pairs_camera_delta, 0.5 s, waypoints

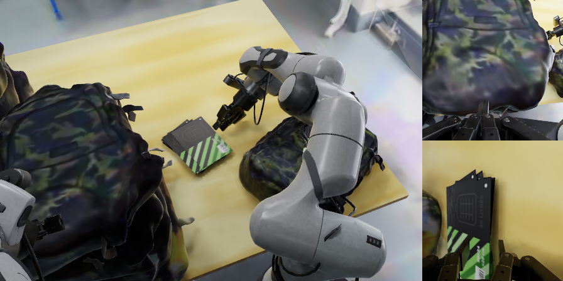R 31 -50 1526, -64 68 36, 56 9 82, 42. L -297 158 752, 6 9 99, 95 -32 -3, 0. Camera 1252, 0 -59 -81

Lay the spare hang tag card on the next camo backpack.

R: position x=+1 y=+4 z=+5 rotation rx=-1.2 ry=+0.2 rz=-1.0 grip=+1 | L: position x=+0 y=+1 z=+0 rotation rx=+0.2 ry=+0.0 rz=+0.3 grip=+1
